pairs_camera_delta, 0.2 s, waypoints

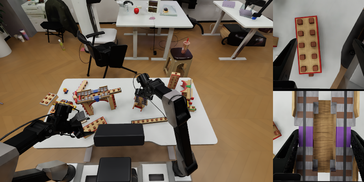R 32 41 851, -23 27 94, 93 34 13, 72. L -262 194 689, 57 18 80, 49 71 -50, 84. Camera 804, 1 -63 -78

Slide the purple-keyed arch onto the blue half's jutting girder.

R: position x=-18 y=+16 z=-24 rotation rx=-3.3 ry=-1.7 rz=+4.3 grip=-41 | L: position x=+9 y=-5 z=-14 rotation rx=+1.8 ry=+2.6 rz=+0.0 grip=+1
